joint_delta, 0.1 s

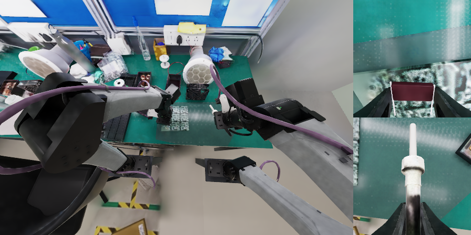R joints 20 61 46 -57 5 8, 209 -181 140, 31 1 -95, 18 -98 4, 14. L joints -34 104 56 -42 0 -116, 238 79 18, -1 1 -100, 99 -13 -2, 43. Camera 52 0 563, 35 3 -94, 4 -100 -2

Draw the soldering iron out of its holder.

R542492479541441395486 L500500500500500500457
